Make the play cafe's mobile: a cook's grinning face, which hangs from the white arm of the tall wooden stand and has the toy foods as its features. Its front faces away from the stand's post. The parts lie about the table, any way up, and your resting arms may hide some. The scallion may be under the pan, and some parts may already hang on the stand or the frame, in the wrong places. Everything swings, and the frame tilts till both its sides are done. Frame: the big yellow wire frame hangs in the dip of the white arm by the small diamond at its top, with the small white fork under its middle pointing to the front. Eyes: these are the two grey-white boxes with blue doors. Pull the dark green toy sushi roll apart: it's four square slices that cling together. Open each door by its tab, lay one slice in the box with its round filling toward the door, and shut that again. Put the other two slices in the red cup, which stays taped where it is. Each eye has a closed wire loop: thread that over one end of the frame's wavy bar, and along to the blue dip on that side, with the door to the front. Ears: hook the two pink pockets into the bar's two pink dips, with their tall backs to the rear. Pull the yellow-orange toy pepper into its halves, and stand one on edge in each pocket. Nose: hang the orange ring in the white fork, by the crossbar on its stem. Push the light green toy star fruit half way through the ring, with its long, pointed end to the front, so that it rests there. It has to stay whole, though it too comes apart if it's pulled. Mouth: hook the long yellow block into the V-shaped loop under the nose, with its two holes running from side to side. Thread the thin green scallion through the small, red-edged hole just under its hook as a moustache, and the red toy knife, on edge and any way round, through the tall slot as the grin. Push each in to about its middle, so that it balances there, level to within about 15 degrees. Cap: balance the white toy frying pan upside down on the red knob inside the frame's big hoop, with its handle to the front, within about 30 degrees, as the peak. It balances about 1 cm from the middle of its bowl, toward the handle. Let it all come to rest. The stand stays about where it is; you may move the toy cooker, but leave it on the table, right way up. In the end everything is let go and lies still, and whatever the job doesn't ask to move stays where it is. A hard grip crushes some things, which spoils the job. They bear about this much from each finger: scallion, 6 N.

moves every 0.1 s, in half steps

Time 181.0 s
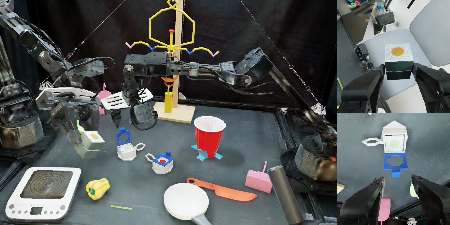C529 R472631464488597522415501447037 L464597386550552431445457428036

R480496533500500504493
R483504526
R488508523
R491514521
R494516522
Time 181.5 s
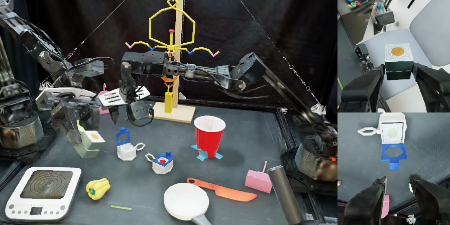C529 R470631467486596522416500446034 L464597386550552431445457428036

R494518522
R494516522
R496514516
R496508514
R497506511
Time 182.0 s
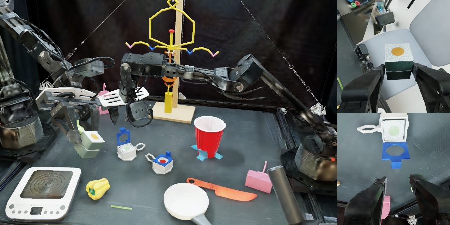C529 R469632469486596522415500447034 L464597386550552431445457428036

R498506508
R498506508
R498506508
R500506507
R500502504
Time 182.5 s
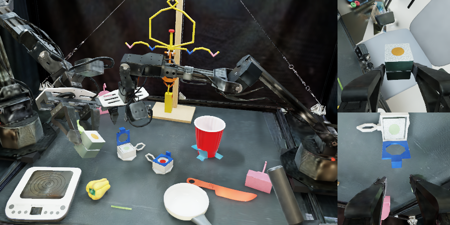C529 R469633470486597522415500447034 L464597386550552431445457428036

R502502503
hold
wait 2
R502520499
R504538502502502499500
R502544496501500497500
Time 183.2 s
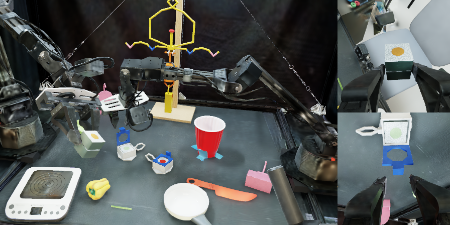C529 R469638470487597522416500446034 L464597386550552431445457428036

R502540487
R503520485
R504504484
R505496481
R507494475
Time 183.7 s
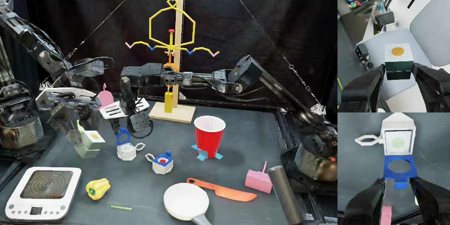C529 R470643469489597522415502447034 L464597386550552431445457428036

R511490471
R510480466501498506500
R514482460501498506500
R516490456
R516500460
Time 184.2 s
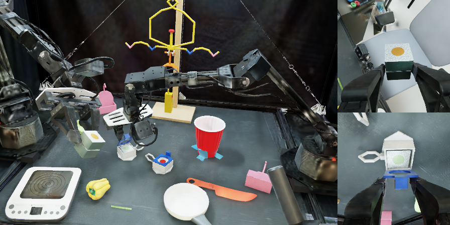C529 R474646464488597522416502446034 L464597386550552431445457428036

R514502469
R509498479
R506494487500502504500
R505496488
R503496489
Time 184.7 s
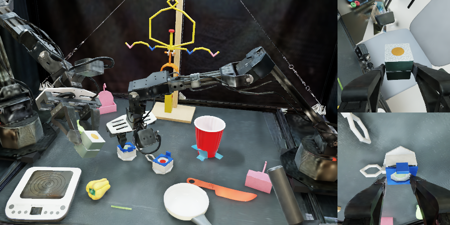C529 R476650462488597522415502447034 L464597386550552431445457428036

R501492490
R497490490
R497492490
R496496489
R498500489
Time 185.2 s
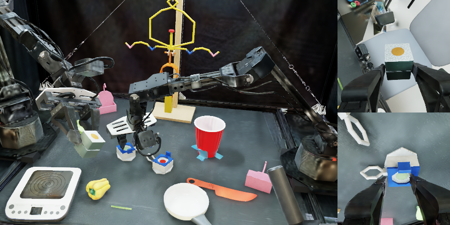C529 R476651462487597522415501447034 L464597386550552431445457428036

R498500489
R500500488
R500498488
R500496488
R503498489
R500498488
R501496490
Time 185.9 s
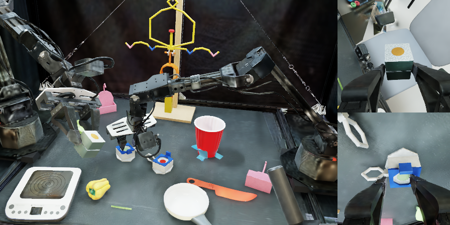C529 R476651461487597522415501447034 L464597386550552431445457428036

R500496493
R501496497
R499494498
R499494498
R499494498
R499496498
hold
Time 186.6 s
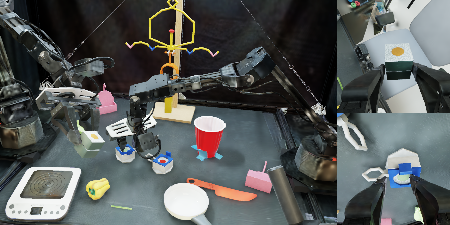C529 R476651460487597522415501447034 L464597386550552431445457428036

hold
hold
hold
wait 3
R497472502499502503500
R493444500
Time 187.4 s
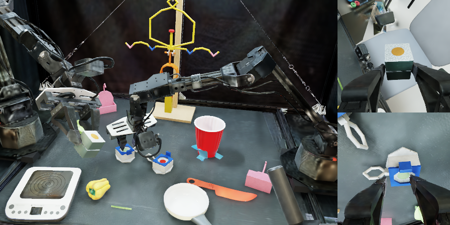C529 R476649460487597522415501447034 L464597386550552431445457428036

R492430502
R492432502
R495452503
R499470503500498500500
R498482504
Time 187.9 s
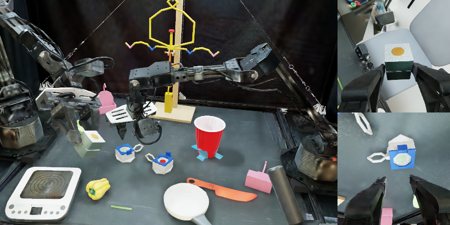C529 R476640460488597522415501448034 L464597386550552431445457428036

R496488505
R493490504
R493490504
R492490502
R495492503
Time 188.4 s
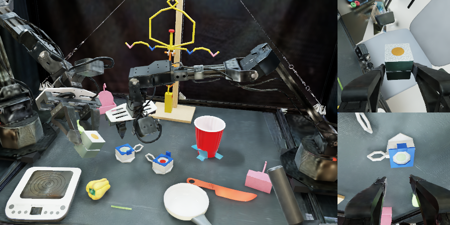C529 R476639460487597522415501447034 L464597386550552431445457428036

R497496502
hold
hold
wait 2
R515496503508494502500
R531488501516486504500
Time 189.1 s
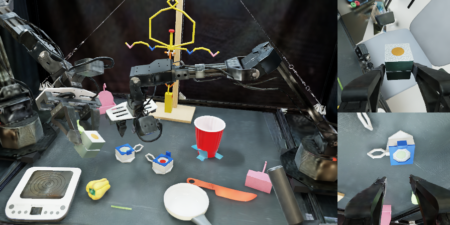C529 R477637461485596524416501446034 L464597386550552431445457428036

R549478497523476508506
R557472487527468510506
R561468481530464512508
R562470483530464512505
R564472483529464511507
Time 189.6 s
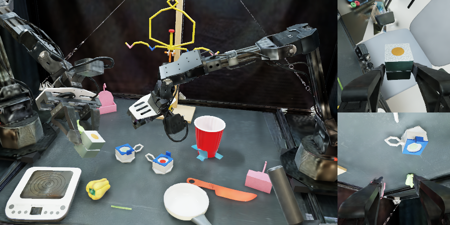C529 R487627460468587538430505429044 L464597386550552431445457428036

R566476487529464511505
R568476486529464511506 L518492522505496493490
R568480486529464511500 L536484546511490482490
R564488486527466507507 L548484567512486477490
R560494488525470507505 L552486574513484474490
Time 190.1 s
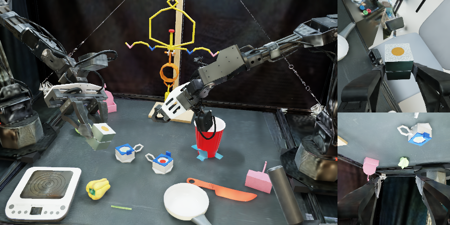C529 R500617459449574544448514416053 L470595394558551437446466423036

R551500489521474504500 L546492568514484476490
R550500487520474502505 L545500569515482478490
R552500486520472502505 L546504571515482478490
R553502488520474502500 L546504571515482478490
R552502486520474502500 L547508572514482476490
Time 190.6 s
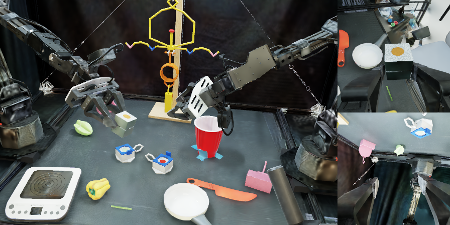C529 R510610458435562544461522411059 L480597409574547451453483413036

R554502485520474502500 L547512570514484476490
R554504485520474502500 L546514568514486476490
R553504483520472502500 L547522565512490477490
R553506483520472502500 L548530562512494472490
R550510483519474501500 L545528557512498472490
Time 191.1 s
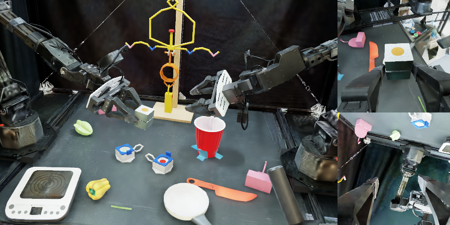C529 R521603455423550539475532408059 L491600423586535462460499408036

R543516487518478499500 L543532558512500472490
R538520490517480497500 L543532558512498472490
R535522493519482496500 L544536560510496473490
R519526493514486496500 L544530564512492472490
R506528494511488496500 L545526569512490472490
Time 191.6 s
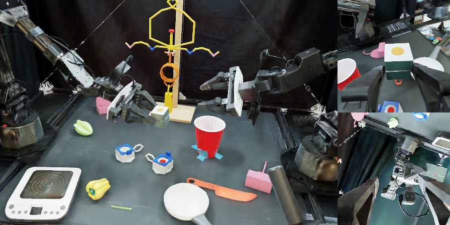C529 R527599454415541533484540410059 L501607436592519467464517408036

R499532494510488494500 L538522561508490474490
R500536496507492492500 L539518563511490471490
R501538497506496490500 L539512563513490467490
R502540499503498489500 L531506549509492472490
R502542499503500489500 L528504544506494474490
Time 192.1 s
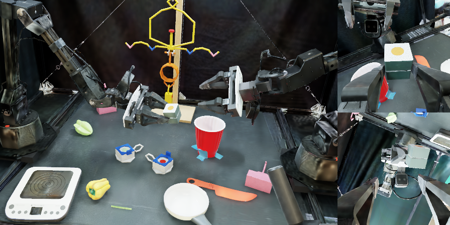C529 R527598453413538531486542410059 L509611449597502474475531408036

R502540499503500489500 L526502536507496475490
R502540499505498488500 L523502535505494476490
R501534497501498490500 L518500531505494481490
R501522497500498493500 L515500526503496482490
R499512498 L512498521503496485490
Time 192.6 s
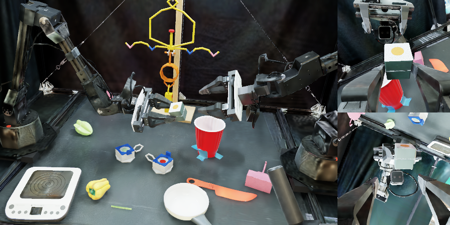C529 R527603453415542531488543410059 L513613455597489477483538409036

R500506500 L510500517502496487490
L509498516503498489490
L509498516503498489490
L507498517503496489490
L504496511502498487490
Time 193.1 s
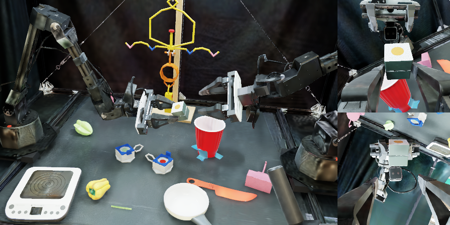C529 R527603453415543531489543410059 L515614458596483479487541410036

L502496508503498485490
L501494506503498489490
L502492503500500493490
L500492504
L501492502
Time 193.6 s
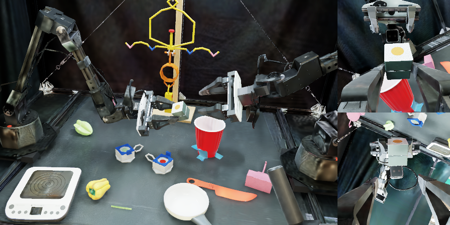C529 R527603453415543531489543410059 L515614458595478479490543410036

L500494504
L501494502
L499496503
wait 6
R480508505
R462514510
R464512509499500498500
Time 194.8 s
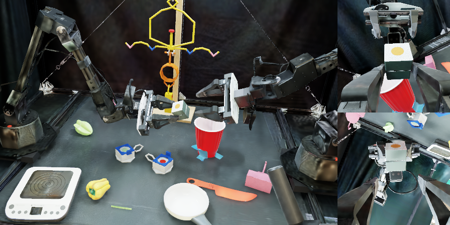C529 R524606454416544531489543410059 L515614459595478479490543410036

R464506509
R464506509
R467504507498498501500
R469502506
R472500504
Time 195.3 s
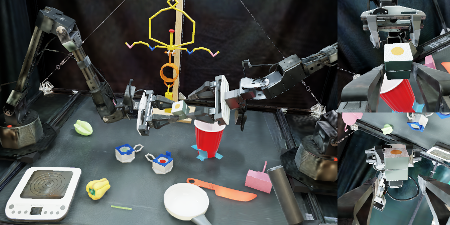C529 R519609456416545530491542410059 L515614459595478479490543410036

R475500505
R477498504
R480496502
R481496504
R481498504
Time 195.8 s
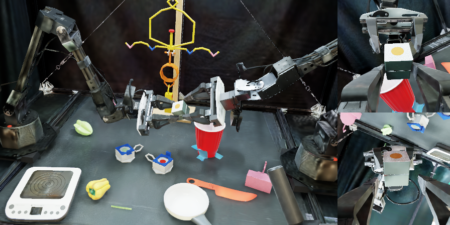C529 R516610457416545530491542410059 L515614459595478479490543410036

R484496505
R488494503
R489492502
R489490502
R491490501
